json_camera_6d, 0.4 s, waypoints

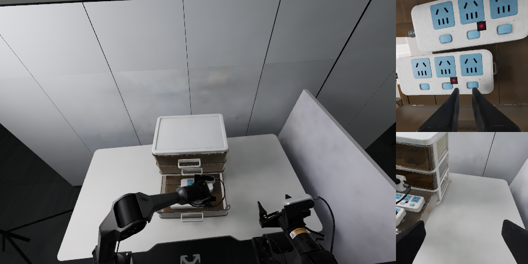R 271 250 646, -12 -34 93, 97 -22 4, 100. L -11 320 849, -11 48 87, 99 12 6, 16. Camera 920, -3 -67 -74
{"right": {"position": [0.271, 0.250, 0.646], "rotation": [-0.194, -0.915, -0.353, 0.974, -0.223, 0.044], "gripper": 0.100}, "left": {"position": [-0.011, 0.320, 0.849], "rotation": [0.079, -0.868, 0.491, 0.991, 0.121, 0.055], "gripper": 0.016}}

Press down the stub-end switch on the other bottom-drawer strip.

{"right": {"position": [0.271, 0.250, 0.646], "rotation": [-0.195, -0.915, -0.354, 0.974, -0.224, 0.042], "gripper": 0.100}, "left": {"position": [-0.028, 0.302, 0.861], "rotation": [0.124, -0.970, 0.210, 0.983, 0.148, 0.105], "gripper": 0.015}}
